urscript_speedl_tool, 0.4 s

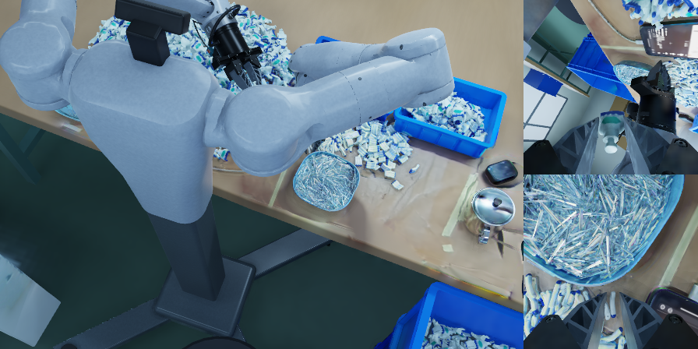R 118 1214 685, 2 97 -25, -99 0 -12, 12. L -10 1049 745, 47 38 -80, 67 44 60, 25. Camera 1225, 0 89 45, 100 0 0

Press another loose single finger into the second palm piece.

speedl(in_tool([-0.017, 0.007, -0.003, 0.00, 0.00, 0.00]), a=5) # right
rq_move(221) # right
speedl(in_tool([0.000, 0.000, 0.000, 0.00, 0.00, 0.00]), a=5) # left
rq_move(255) # left
